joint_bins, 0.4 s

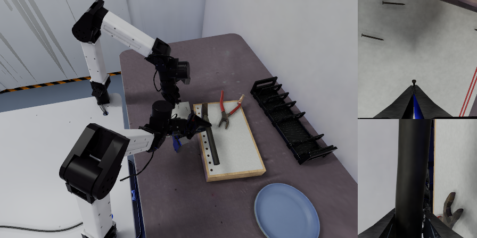R joints 51 109 54 37 56 109, 396 -35 134, 98 -10 -20, -19 9 -98, 21. L joints -23 98 67 -48 11 -35, 303 138 62, 8 -25 -96, 18 -95 26, 0. Camera 209 -374 719, 13 55 -82, 97 -23 0

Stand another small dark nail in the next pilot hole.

128 128 128 128 128 128 0 125 110 104 174 130 162 0
